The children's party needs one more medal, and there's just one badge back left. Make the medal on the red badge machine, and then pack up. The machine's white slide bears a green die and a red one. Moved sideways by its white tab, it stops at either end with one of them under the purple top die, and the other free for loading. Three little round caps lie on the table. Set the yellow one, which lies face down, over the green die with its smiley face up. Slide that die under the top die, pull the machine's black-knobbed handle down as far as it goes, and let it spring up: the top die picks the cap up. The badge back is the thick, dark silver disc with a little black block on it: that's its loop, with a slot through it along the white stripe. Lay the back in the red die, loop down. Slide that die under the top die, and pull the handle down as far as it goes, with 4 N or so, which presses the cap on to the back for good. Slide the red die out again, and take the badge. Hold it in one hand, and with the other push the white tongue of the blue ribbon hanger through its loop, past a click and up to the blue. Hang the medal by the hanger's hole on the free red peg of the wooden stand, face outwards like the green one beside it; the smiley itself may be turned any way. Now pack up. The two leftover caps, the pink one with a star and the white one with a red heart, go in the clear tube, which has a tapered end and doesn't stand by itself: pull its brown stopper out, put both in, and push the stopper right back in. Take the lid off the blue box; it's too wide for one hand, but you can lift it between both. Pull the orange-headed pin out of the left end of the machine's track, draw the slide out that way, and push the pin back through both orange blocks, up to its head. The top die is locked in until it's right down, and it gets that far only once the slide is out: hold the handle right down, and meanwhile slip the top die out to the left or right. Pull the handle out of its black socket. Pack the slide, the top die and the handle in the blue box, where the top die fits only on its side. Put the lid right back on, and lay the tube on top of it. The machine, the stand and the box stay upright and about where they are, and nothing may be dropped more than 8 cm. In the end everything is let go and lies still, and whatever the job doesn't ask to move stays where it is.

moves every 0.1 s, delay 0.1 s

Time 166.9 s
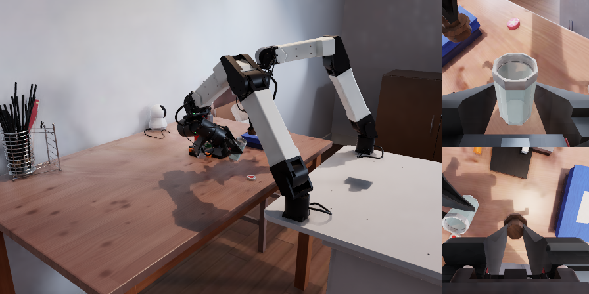C519 R530594574489599512453505412022 L517607555572558538525530408037

R507526521492498493490
R504526515493498495490
R502525510494498497490
R501524506495498497490
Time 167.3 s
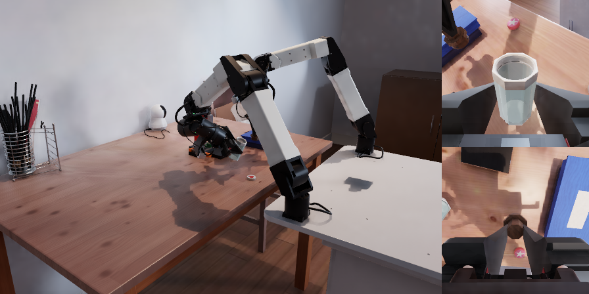C519 R533602583497600505453503412022 L517607555572558538525530408037

R500519505496498498490
R500517501497498499490
R499515498497498499490
R498513496
